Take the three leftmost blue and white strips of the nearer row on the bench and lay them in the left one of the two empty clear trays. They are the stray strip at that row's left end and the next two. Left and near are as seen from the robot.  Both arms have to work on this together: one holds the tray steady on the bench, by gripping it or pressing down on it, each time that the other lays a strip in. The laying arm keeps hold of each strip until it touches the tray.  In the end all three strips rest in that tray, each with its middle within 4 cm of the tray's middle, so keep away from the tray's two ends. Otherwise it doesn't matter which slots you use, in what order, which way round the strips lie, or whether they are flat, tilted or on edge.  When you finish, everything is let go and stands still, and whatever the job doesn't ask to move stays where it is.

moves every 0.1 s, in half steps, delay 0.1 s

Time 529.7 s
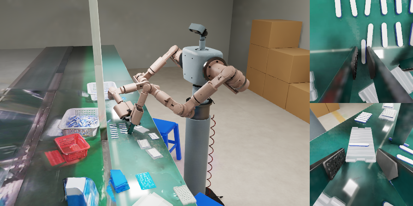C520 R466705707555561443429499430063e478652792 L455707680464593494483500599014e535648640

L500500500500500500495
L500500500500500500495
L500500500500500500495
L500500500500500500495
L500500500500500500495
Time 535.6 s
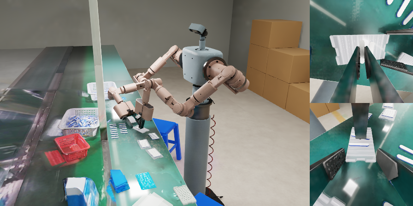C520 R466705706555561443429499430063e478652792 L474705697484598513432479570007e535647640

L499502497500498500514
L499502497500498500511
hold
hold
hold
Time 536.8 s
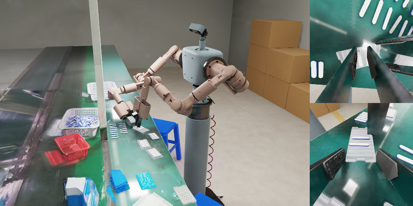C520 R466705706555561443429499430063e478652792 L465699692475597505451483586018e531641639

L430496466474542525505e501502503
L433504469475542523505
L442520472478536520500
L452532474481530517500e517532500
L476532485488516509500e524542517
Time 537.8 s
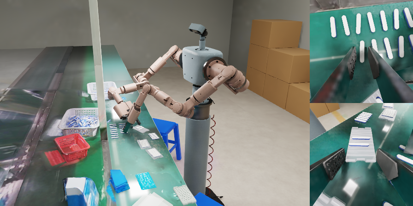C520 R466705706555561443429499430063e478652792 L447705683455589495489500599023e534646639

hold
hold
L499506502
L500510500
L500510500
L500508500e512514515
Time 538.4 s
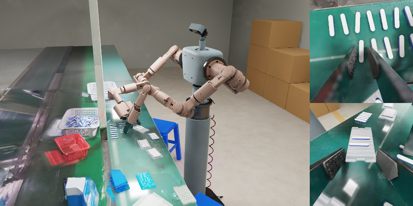C520 R466705706555561443429499430063e478652792 L447706683455589495489500599023e534647640

L500506500e510514514
L501506503
L499502502503500499495
L500502500500498500495
L500500500500498500495
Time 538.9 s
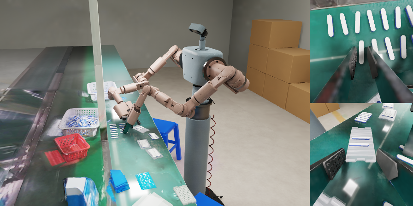C520 R466705706555561443429499430063e478652792 L447706683454589495489500599019e536648641

L500500500500500500495
L500500500500500500495
L500500500500500500495
L500500500500500500495
L500500500500500500495
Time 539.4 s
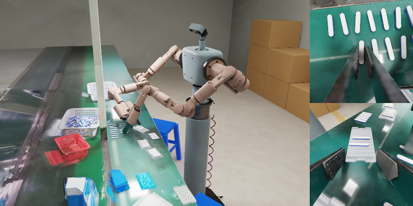C520 R466705706555561443429499430063e478652792 L447706683454589495489500599010e535648641

L500500500500500500495
L500500500500500500495
L500500500500500500495
L500500500500500500495
L500500500500500500507
hold
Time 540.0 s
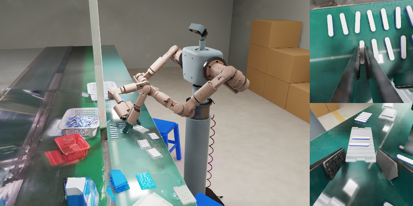C520 R466705706555561443429499430063e478652792 L447706683454589495489500599007e535648641

hold
hold
L504488500503498499500
L510474502503496499500
L533466510509480493500
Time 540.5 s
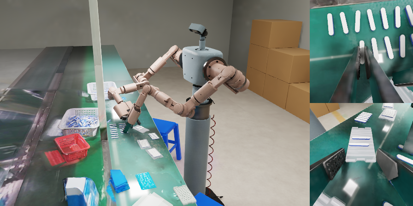C520 R466705706555561443429499430063e478652792 L448705683455589495488499599007e535648641

L556462516517466487500
L569468521520462486500
L577478522523458485500
L582490521523458485500
L583500524523458483500
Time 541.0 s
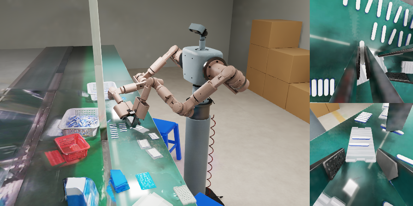C520 R466705706555561443429499430063e478652792 L466698688468595499450484585007e535648641

L571512522521464484500
L558522517517470489500
L533526510508484495500
L512526502
L502514501
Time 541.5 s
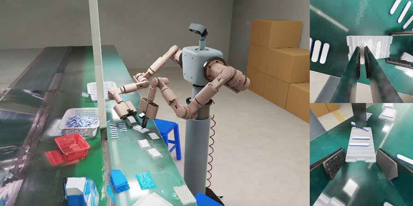C520 R466705706555561443429499430063e478652792 L479702693476597505431479570007e540654643

L500504500
hold
hold
L500504500
L501508498
L501508498
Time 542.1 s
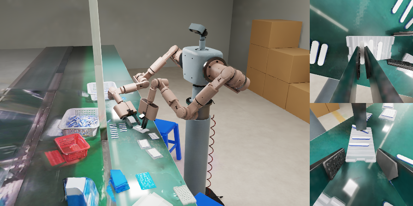C520 R466705706555561443429499430063e478652792 L479703693476597505431479570007e540655642

L500508500
L501506498
L499506497
L499504497
L501504498
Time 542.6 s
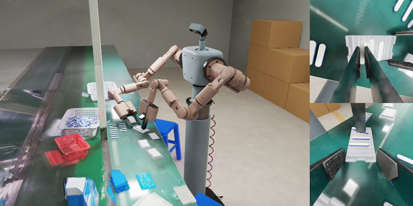C520 R466705706555561443429499430063e478652792 L479704693476597506431479570007e541655642

L501502498500500500514
L499502497500500500511
hold
hold
hold
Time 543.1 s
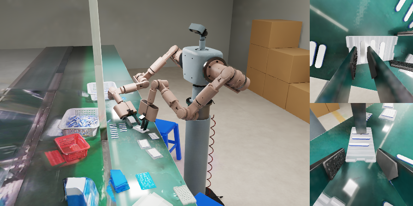C520 R466705706555561443429499430063e478652792 L479705692476597505431479570018e541655642

hold
L501488498
L501478498
L502456484500500500507
L504438467500500500507
R500500500500500500519 L505440453500500500506
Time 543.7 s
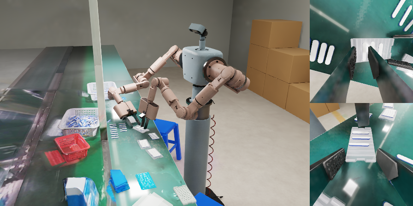C520 R466705706555561443429499430063e478652792 L479697689477597505431480570025e539654640

R499500502500500500519 L506448443
R501488503500500500507 L505464457
R501476503 L503476475
R495456513 L500490487e491488478
R489440524 L500498496e491488478
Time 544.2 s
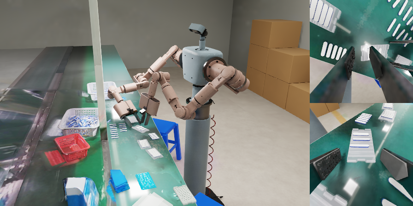C520 R466701708555562444429500430082e477652793 L481689680477597505431480569028e537651636

R490452522
R492468516
R495484509
R497494501
hold
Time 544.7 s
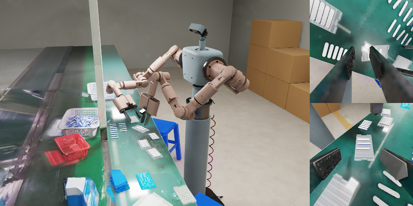C520 R464694712555562444429499429082e476651796 L481689679477597505431480570028e537650633

hold
hold
hold
hold
hold
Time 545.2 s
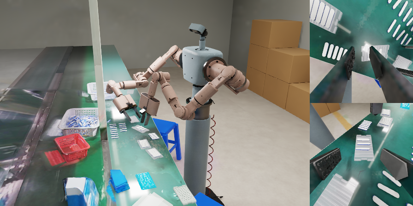C520 R464694712555562444429499430082e476651796 L481689679477597505431480570028e537650633

hold
hold
hold
hold
hold
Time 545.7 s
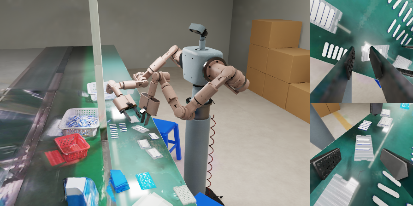C520 R464694712555562444429499430082e476651796 L481689679477597505431480570028e537650633

hold
hold
hold
hold
hold
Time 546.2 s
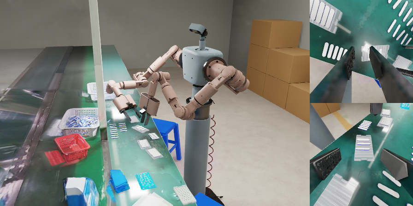C520 R464694712555562444429499430082e476651796 L481689679477597505431480570028e537650633

done
